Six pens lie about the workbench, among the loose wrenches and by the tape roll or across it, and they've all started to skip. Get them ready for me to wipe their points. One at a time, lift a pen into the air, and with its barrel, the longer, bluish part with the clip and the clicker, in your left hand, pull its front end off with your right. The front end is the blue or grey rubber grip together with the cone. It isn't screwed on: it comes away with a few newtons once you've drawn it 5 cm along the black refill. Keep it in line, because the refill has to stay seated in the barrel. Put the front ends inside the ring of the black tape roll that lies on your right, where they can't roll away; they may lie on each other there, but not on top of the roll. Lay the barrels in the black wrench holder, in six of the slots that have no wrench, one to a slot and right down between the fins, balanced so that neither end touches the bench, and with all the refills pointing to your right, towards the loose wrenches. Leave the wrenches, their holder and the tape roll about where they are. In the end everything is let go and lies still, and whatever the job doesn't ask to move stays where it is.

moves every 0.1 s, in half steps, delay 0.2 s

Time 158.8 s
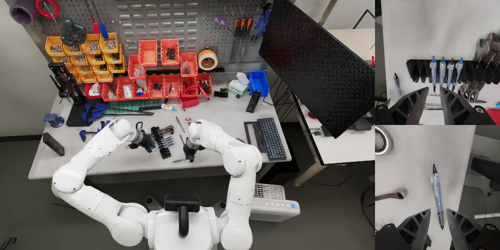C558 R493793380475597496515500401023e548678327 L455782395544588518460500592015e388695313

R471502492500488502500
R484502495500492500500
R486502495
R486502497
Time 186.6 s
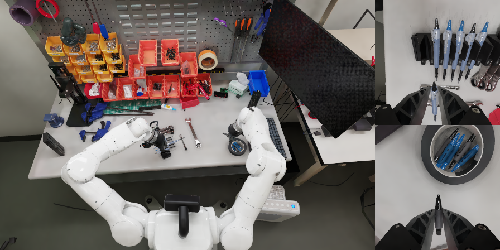C558 R563786410482596520456510411010e570681323 L469784394540590518460500592010e398688320

R538524472490536501490e500494494 L471518478
R523514483494522500490e496496498 L483512487
R523514487494522498490 L485510489500500498490
R519514487494528500490 L485508489
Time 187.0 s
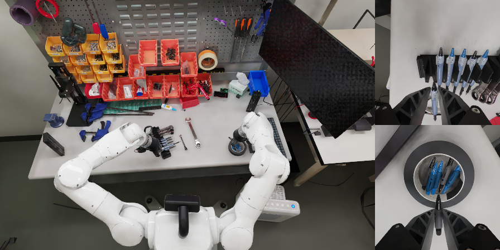C558 R570790405485597518436504424010e572681321 L463787390540590518460500592010e392690315

R519512487494524500490 L487508491
R515510487494522500490 L492506493
R513508491496522498490 L492506493
R513510491496520498490 L490506493
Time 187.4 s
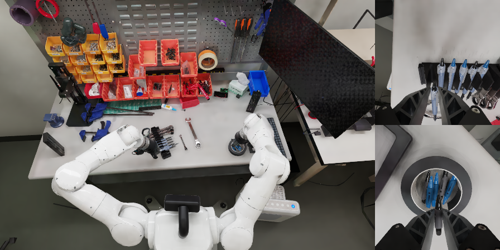C558 R573793403488598516423501436010e572681321 L461789388541590518460500592010e390692314

R510506493496514500490 L494504496
R510506493498508500490 L494504496
R514508493498506500490 L494504494
R511510491 L494504494
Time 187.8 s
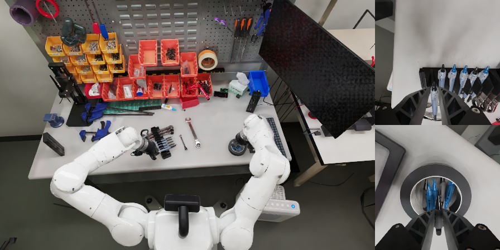C558 R575794402490598516417500444010e573681321 L459790387541590518460500592010e389692312

R508506494 L498502496
R504504498
R504502498
R504502498
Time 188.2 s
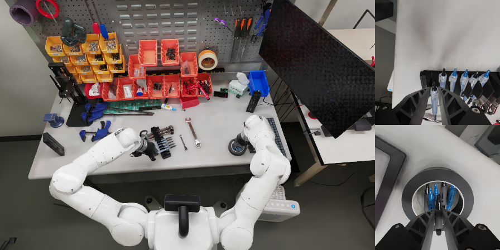C558 R576795401490598515416500445010e573681321 L458790386541590518460500592010e388693312

R504502498
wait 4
R500506498 L500508498
R500514498 L500516494
R496522496 L502528492
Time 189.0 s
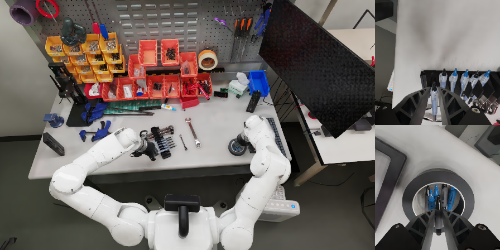C558 R576795401490598515416500446010e573682321 L458791386541589518460500592010e388693312

R494526494 L502534494
R492522495 L502526494
R490514497 L500516496
R492506498500500500514 L500508498500500500514
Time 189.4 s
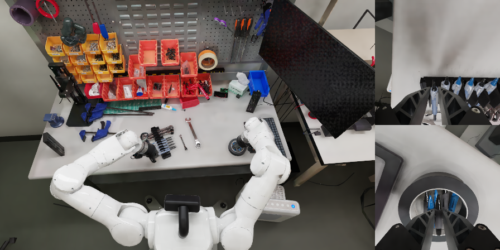C558 R576799400491598515416500446010e574683322 L459796385541589518460500592010e388694312

R494502500500500500507 L500504496500500500505
R496484500500500500505 L500492498
R498468500 L500480502
R496444506 L498458504
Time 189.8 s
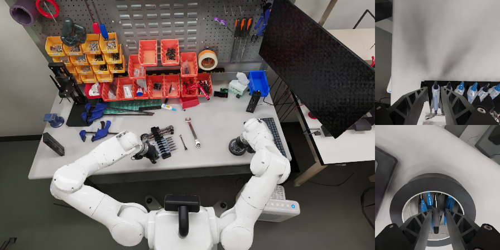C558 R576800399491599514416500446018e573682322 L459796385541589518460500592016e388694312

R498432508 L498442508
R501424516502500500522 L498432526500500500525
R501424518502500500522 L498430540500500500525
R501446516502500498513 L497448544502500500515
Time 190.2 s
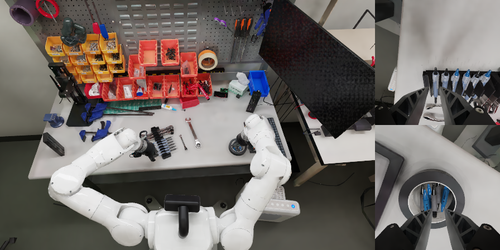C558 R575789400490599514416499446026e572679319 L458787386541589517460501592025e389692311

R501470510 L498470538
R500484504 L498486528
R500486504 L499488522
R500488504 L501490518
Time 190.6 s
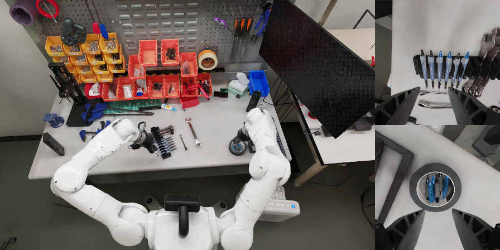C558 R575782401490599514416499446039e570677318 L457779394541589518460500592039e392689313

R500490502 L503492514
R500492502 L503494512
R498494502 L501494512
R498496502 L501492514
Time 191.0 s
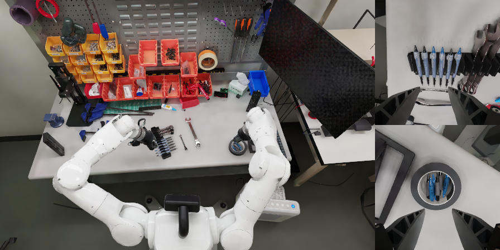C558 R575780402490599514416499446039e570677318 L457777397541589518460500592039e394688315

L503492514
L502496508
hold
hold
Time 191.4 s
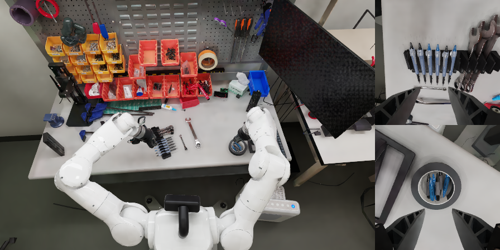C558 R575780402491599514416500446039e570677318 L457776399541589518460500592039e395688316

hold
hold
hold
hold
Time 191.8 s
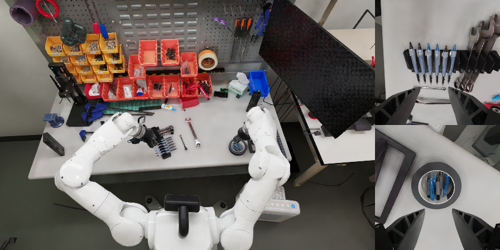C558 R575780402491599514416500446039e570676318 L457776399541589518460500592039e395687316

hold
hold
hold
hold
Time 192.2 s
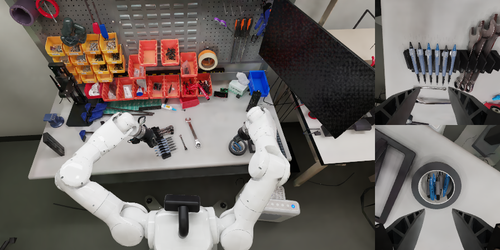C558 R575780402491599514416500446039e570676318 L457776399541589518460500592039e395687317

hold
hold
hold
hold
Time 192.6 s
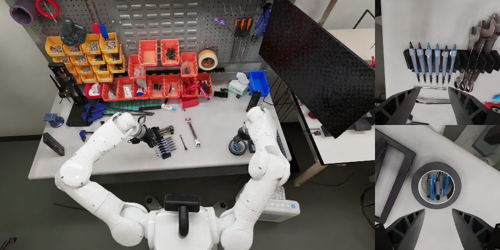C558 R575780402491599514416500446039e570676318 L457776399541589518460500592039e395687317

done
